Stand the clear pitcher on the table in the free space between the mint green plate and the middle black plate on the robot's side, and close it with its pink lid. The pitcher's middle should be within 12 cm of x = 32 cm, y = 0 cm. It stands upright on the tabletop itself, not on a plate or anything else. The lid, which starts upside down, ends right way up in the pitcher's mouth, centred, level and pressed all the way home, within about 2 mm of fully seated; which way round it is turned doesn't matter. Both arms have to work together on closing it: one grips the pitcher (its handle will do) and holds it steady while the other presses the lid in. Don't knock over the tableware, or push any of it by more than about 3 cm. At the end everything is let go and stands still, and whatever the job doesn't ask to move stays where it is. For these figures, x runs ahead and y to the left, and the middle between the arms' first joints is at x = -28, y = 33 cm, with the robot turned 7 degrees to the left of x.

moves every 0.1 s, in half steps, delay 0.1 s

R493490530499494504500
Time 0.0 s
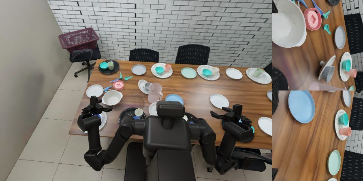C553 R659733382477558578596499529108e636746287 L437736400540558571587500451108e438740290

R483478559497488507500
R472470579497482507491
R465470585495480509491e586454567
R453472586495478509486e574456573
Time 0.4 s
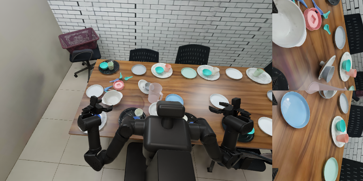C553 R655730394467558574593505538105e646742296 L437736400540558571587500451108e438740290

R446474583497478507489
R429480578499480506486
R420486571499480506490
R408494557501482504486
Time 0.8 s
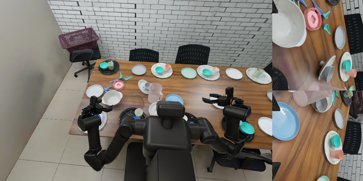C553 R642726410453558567586511551090e657736311 L437736400540558571587500451108e438740290

R402498548500484502489
R389506538502486498485
R383514529502486498489
R379520517503488495485
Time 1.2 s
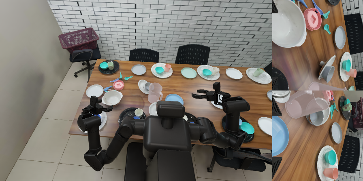C553 R621727420446557562580511559075e660732320 L437736400540558571587500451108e438740290

R374524512503490495489
R373528506503492495486e481514548
R373530504503494495491e490504538
R376530499503494493494
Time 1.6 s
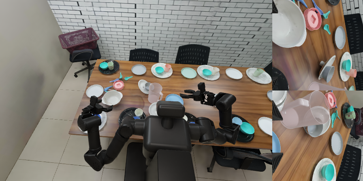C553 R597732423446557561578506563060e658734328 L437736400540558571587500451108e438740290

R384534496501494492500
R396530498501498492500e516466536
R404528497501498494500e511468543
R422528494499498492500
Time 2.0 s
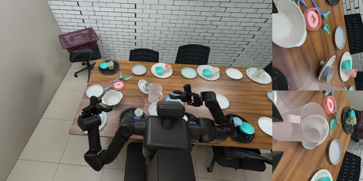C553 R575738424448558563578502563056e658732336 L437736400540558571587500451108e438740290

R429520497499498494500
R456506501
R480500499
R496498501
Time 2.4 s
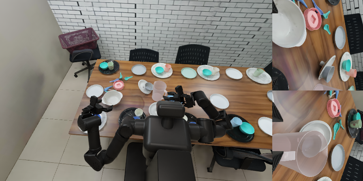C553 R565742423450561562577499563056e655731344 L437736400540558571587500451108e438740290

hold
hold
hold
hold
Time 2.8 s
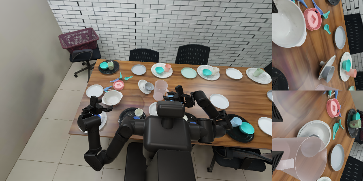C553 R564741423450560562577499563056e656731343 L437736400540558571587500451108e438740290

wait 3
R527498506
R554496512
R577506536502506498500
R578516557500506498500
R537532553e506492499
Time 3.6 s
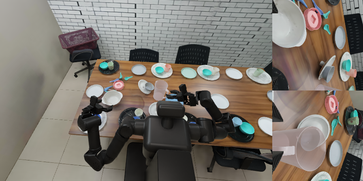C553 R574742430449559563577500563056e657730340 L437736400540558571587500451108e438740290

R497540547e491502518
R475542534498500498490
R470534531500500500490
R480518517500498500460
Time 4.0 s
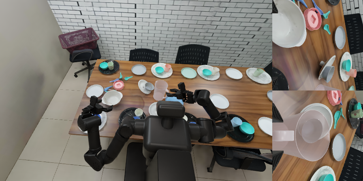C553 R574749438452560564579498561052e656731341 L437736400540558571587500451108e438740290

R492506501498498500460
R502498502500500500461
R502500500500500500478
R502500500500500500480
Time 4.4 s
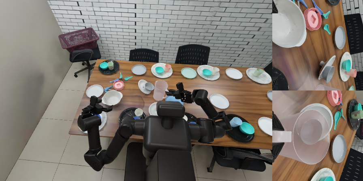C553 R572750439451560563578499562021e654732343 L437736400540558571587500451108e438740290

R502500500500500500480
R502500500500500500480
hold
R500500500
R500500500
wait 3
R500474500
R500450500
R507430509502508502490
R516426512502514502490
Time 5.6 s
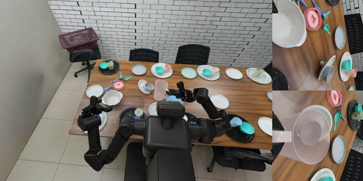C553 R573743438453561563580499560021e654730346 L437736400540558571587500451108e436739292

R534448511502530502490e514474512 L494500525494502503491
R553472514504546499490e515484494 L490500550489504508491
R560496507500550498490 L486500575484508513477
R553500504498548500490 L482500590480508513481
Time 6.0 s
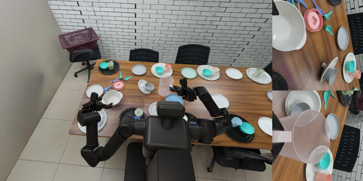C553 R581736441470559575592499538021e655728348 L435736407539563567586501449100e429735298

R554502506498548500490 L483504596480508513474
R548502507500548500490 L486508593480508513482
R535502507500542502490 L498516589481508511478
R530502507500536502490e493496517 L506520588481506511485
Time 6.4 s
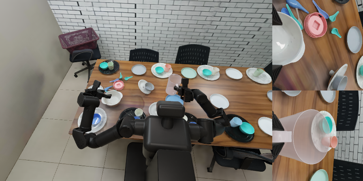C553 R595736443500560580600498502021e654729349 L432737426535575556583503444072e414720319

R530502509500534502490e538430522 L515528585483506509483
R536502512500534498490 L523530583485506508488
R545498513499534494490 L531538580485504508486
R547498515501534494490 L533542578487504510491
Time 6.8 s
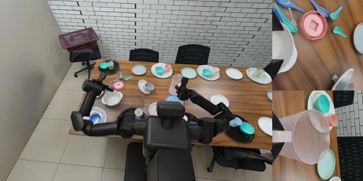C553 R600737445517561577597501477021e658717354 L438742444533583545580501440053e410702338

R555498518501540494490e501308559 L528546577487502510488
R570498521503546493490e474296563 L520550574486500512492
R587496525503552493490e449302565 L521560572484502513489e565424617
R593496528505556491490e429320564 L530560572485504510492e571472618
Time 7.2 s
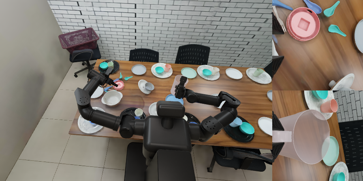C553 R603740446530563571592501461021e658691364 L445749461528588538578502438041e416673357

R598492531506554489490e422354555 L536562571487504508490
R584490531506546489490e426404544 L533566566489504508493
R542508522505524493490 L525578555491502506493
R514534512502510498490 L520586549493500505500
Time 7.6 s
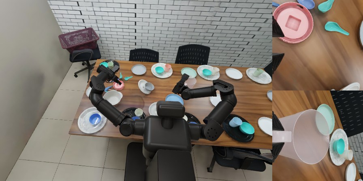C553 R618741450553561559575499433021e646669374 L453762475524592530576501435030e431671378

R505544503 L516576536494500503500
R500540502e471496521 L513562528496502503500
R498528502e468482517 L504532515
R502514502 L503510504
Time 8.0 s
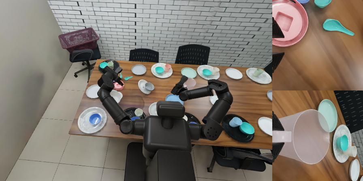C553 R619749451555561557572500431021e642670378 L456775482522594526575500434027e441679389

R500506502
hold
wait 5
R500500500500500500530 L505520507
R500500500500500500530 L510540511
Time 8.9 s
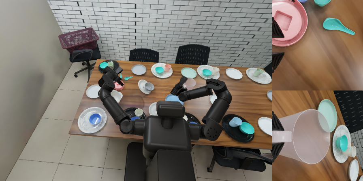C553 R619750451555560557572499431022e639669379 L456776483522594526575501434027e442680390

R500500500500500500527e479478505 L509550505
R500500500500500500512e473470506 L505544503
R486470486 L500538502
R471456470 L502538500
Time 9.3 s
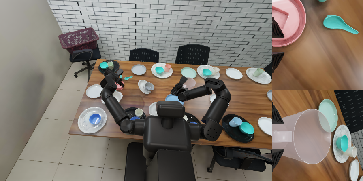C553 R619750450556561557572499431049e637666379 L457784484523594526575500434027e445686392

R462448467 L500524498
R462448467e461438494 L502510498
R479470481e465450497
R493484497
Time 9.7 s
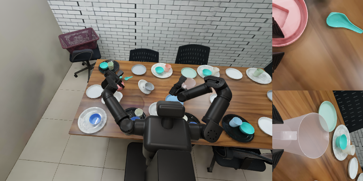C553 R612741444555561557572499431049e634659378 L457788484522594526575500434027e446688393

R508500497
R506500497
R504500499
hold
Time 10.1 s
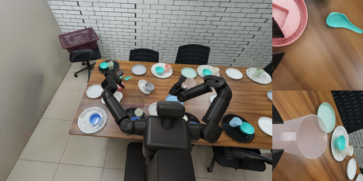C553 R612740444555561557573499431049e632656378 L457788484522594526575500434027e446688393

hold
hold
L500500500500500500473
L500500500500500500473
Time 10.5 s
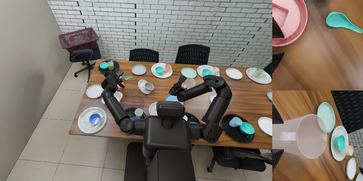C553 R612740444555560557572499431049e632656378 L457788484522594526575500434023e446688393

L500500498500500500482
hold
hold
hold
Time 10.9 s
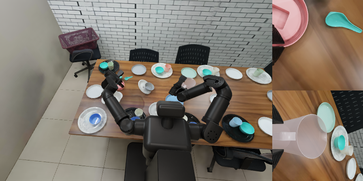C553 R612740444555561557572499431049e631656378 L458788484523594526575500434005e445687392

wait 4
L498474500
L498446500
R498500502503496504500e489480496 L510414496505502495496
R495498505505490507500e494474489 L522398486509504491496
R487490510513478516500 L556412469517510481496
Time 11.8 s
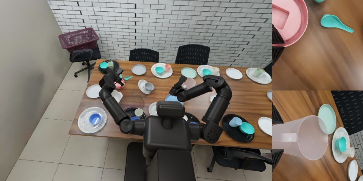C553 R611740445552561559574502433049e632654377 L459776483525593527575500434005e441681388

R482488515517468530500 L588432458528518471496
R490490512517466534500 L607444445529522465496
R488490512517466534500 L611442446529520465496
R487492510517466534500 L609438448531520467496
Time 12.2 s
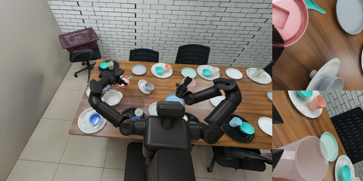C553 R604738449518559579587528459049e648656364 L478761473549577541566498425005e424679372

R490488512518466536500 L607440447531520467496e452548437
R491488509518468536505 L605442445529520465496e464550449
R491482509520468535505 L605444445529520465496
R493482505519466533500e569604388 L601448446529518467496
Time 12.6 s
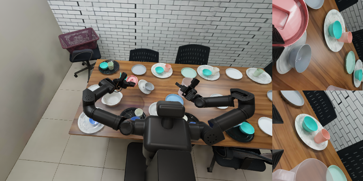C553 R599735451485549586585551486051e664666348 L496750464569555547556501417005e416687362

R495478505517468534500e554616394 L600450444529518467496
R496474503518470536500 L600452444527520467496
R492468499520468535500 L598456442527520467496
R493472493517466534500 L598456442527520467496
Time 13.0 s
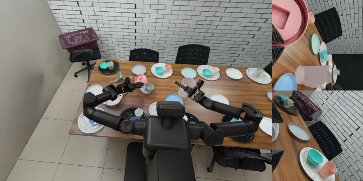C553 R593730450451529582569570517053e674683331 L517738453585525546546508412005e416692362

R493472491517466534500 L596458442527520467496
R492470487517466532500 L597456446528518469496
R487480480515464530500e493486533 L597456446528518469496
R484478478515464530500e490482550 L597454446527520467496
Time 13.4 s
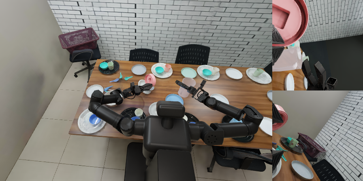C553 R589720447425501567541580544053e673685331 L537727441593495536537518409005e424697373

R482480477515464530500 L595454449527518467496
R478482477515464528500 L591454449528518469496
R479482481516466526500 L590454451528518469496
R484488486511474519500 L570464467521512476496e572556531
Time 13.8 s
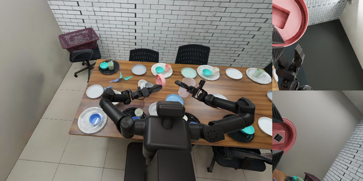C553 R584713441413474542507579561053e670681343 L557717430592467519529530409004e439707386

R486494490506480513500 L551474476516508483496e553544516
R493498497503490508500 L521486493509502491496
R498506502 L506494499
R502504502 L498498502
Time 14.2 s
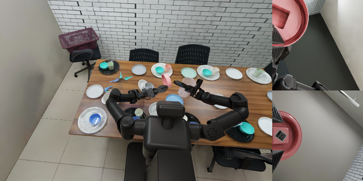C553 R582711439411465530492575565053e666681352 L566712425589457511528535411004e449714390

hold
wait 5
R479492505502498498500
R455482511501494496500
R437474512501492496500
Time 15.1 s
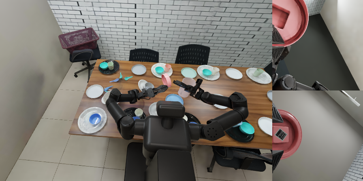C553 R580710440411466530493575565053e665680354 L565712425589456511528535411004e449714390

R433474511502492498500
R446480504502494500500e487502520
R459490498e495508509
R467498495
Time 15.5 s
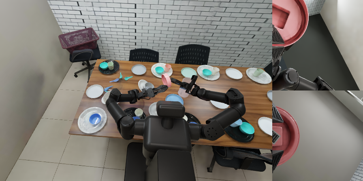C553 R568706442409467526491575566053e662678359 L565712425589456511528535411004e449714390

R469500495
R479500495500498500460
R489500496500498500460
R496500499500500500460
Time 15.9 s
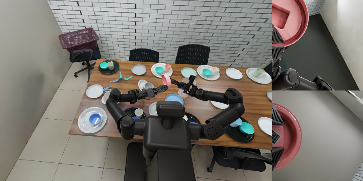C553 R564706442409467525491575566043e661679360 L565712425589456511528535411004e449714390

R498500498500500500460
R498500498500500500460
R498500498500500500460
hold
hold
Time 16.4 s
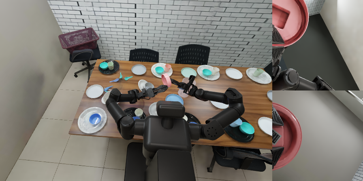C553 R564706442409467525491575566041e661679360 L565712425589456511528535411004e449714390

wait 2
L500500502500500500516
L500500502500500500516
L500500500500500500513
L498500502498500498506
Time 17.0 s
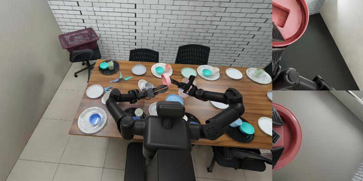C553 R564705442409467526492575566041e661679360 L566712425589457510528536411015e449714390

L499498504
L499500504
L499500504
L499500504
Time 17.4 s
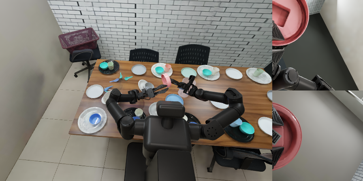C553 R564705442409467526492575566041e661679360 L565712425589456511528535410018e449715390

hold
hold
L476506490
L453514483
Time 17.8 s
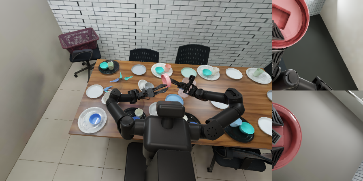C553 R564706441409467525491575566041e661679360 L564712426589456511529534411019e448714390

R528498508504500487490 L476526473493496507500
R553498512508502474490 L515534465486490514500
R595490527516506461490 L558532454479486520500
R618492528519506452490 L586534452472480525500
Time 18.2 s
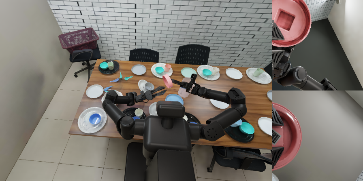C553 R569707441405479522500573568041e663676357 L563718423590463522533530411019e442713387

R629488536520508450490e524484448 L597532446470482525510
R627488533520506450490e518490459 L595530449469482523510
R627490535520506450490 L588530468471482523516e545496529
R622494531520506450490 L584530483472482525512e560498533
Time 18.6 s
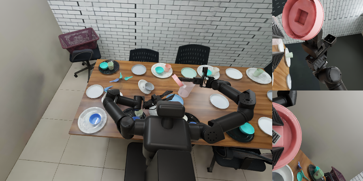C553 R593709445403513522526559577041e666672348 L582726417589488543545516412028e446709390

R622508529520506450490 L577526512472480525514
R620518528520504450490e504496489 L573524525471482523509
R619528526518504451490e505504493 L563522555473480522511
R617528526519504452490 L558526574473478524507
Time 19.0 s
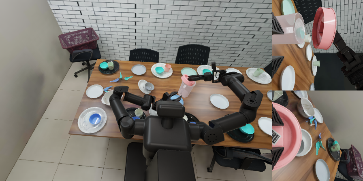C553 R617714450415545528545534583041e667668346 L597735421581517557557506418043e460706397

R617538524517504453490 L554522585475478522509
R613536523517504455490 L552520587477478522506
R588528517514502463490e507514491 L538516573482482517506
R565518514512502474490e507516493 L529506554488488512500
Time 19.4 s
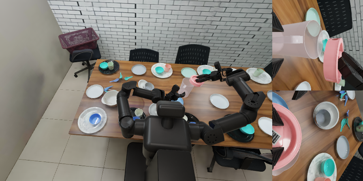C553 R640722454436568535553507585041e667668345 L607742437566542562568501427052e476701401

R534506509506502489490 L515504528495494507500
R513502504 L506496511e508510499
R504500501 Le498514498
R504500501
